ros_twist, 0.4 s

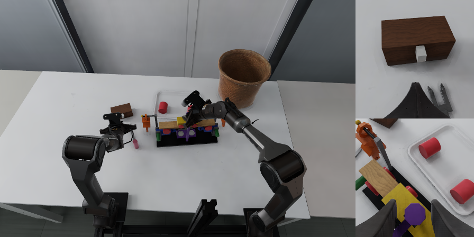R 382 -1 196, 39 53 -75, 80 -59 0, 39. L 398 327 60, 78 18 -60, 22 -97 1, 0. Camera -141 24 937, 56 2 -83, 6 -100 2

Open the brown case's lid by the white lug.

right_twist: {linear: {x: 0.000, y: 0.000, z: 0.000}, angular: {x: 0.00, y: 0.00, z: 0.00}}
right_gripper: {position: 0.039}
left_twist: {linear: {x: 0.014, y: -0.008, z: -0.032}, angular: {x: 0.03, y: -0.05, z: 0.03}}
left_gripper: {position: 0.000}
